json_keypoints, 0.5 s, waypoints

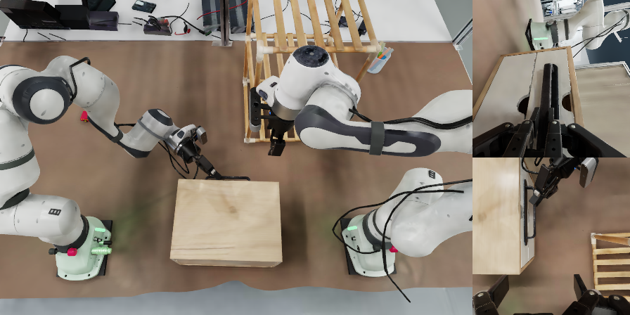R 221 -135 352, -3 13 -99, 100 -3 -3, 88. L 183 33 155, -66 -74 -10, -14 0 99, 16. Camera -205 -8 1160, 42 -2 -91, -2 -100 2
{"right": {"points": [224.4, -150.4, 471.3, 167.5, -133.7, 353.9, 275.0, -136.8, 350.7]}, "left": {"points": [262.3, 121.9, 166.4, 179.9, 33.0, 172.6, 185.1, 33.1, 136.8]}}

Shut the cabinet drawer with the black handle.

{"right": {"points": [224.1, -159.1, 470.9, 170.1, -145.2, 351.8, 277.7, -149.3, 351.2]}, "left": {"points": [249.8, 122.8, 169.6, 164.4, 33.6, 189.9, 177.8, 33.3, 120.0]}}
